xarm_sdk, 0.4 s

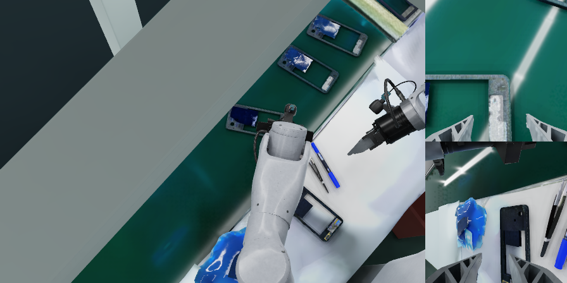R 275 -194 153, 28 77 -57, -4 -58 -81, 20. L 449 -169 33, 22 -40 -89, -87 -49 1, 40. Camera 331 253 1390, 17 -19 -97, -75 -66 0
right.set_servo_cartesian([274.7, -193.8, 153.0, -125.1, -7.7, -14.5])
right.set_gripper_position(205)
left.set_servo_cartesian([448.5, -168.9, 32.6, 179.5, -27.3, -60.2])
left.set_gripper_position(412)

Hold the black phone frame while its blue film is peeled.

right.set_servo_cartesian([275.1, -202.9, 154.6, -122.7, -6.7, -14.9])
right.set_gripper_position(208)
left.set_servo_cartesian([449.5, -171.0, 29.0, 179.9, -27.3, -60.6])
left.set_gripper_position(407)
